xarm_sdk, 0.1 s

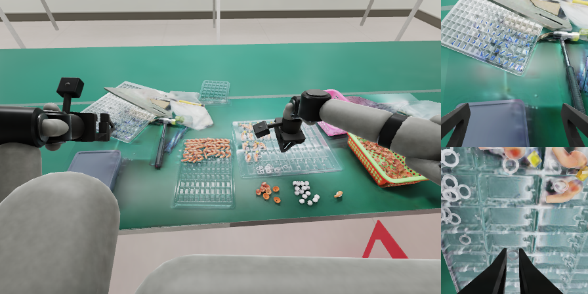R 558 -148 30, -1 0 -100, 99 11 -1, 12. L 500 397 162, 75 1 -66, 0 -100 -1, 89. Base. Camera 67 57 556, 68 0 -73, 2 -100 1
right.set_servo_cartesian([557.6, -147.7, 30.1, -179.4, 0.2, 96.5])
right.set_gripper_position(109)
left.set_servo_cartesian([499.6, 397.0, 162.0, -179.1, -48.4, -0.7])
left.set_gripper_position(841)
base.move(0.0, 0.0, 0.0)

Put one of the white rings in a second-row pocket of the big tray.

right.set_servo_cartesian([558.8, -147.7, 29.7, -179.6, 0.1, 96.4])
right.set_gripper_position(83)
left.set_servo_cartesian([499.6, 396.9, 161.7, -179.2, -48.4, -0.7])
left.set_gripper_position(839)
base.move(-0.1, 0.0, 0.0)
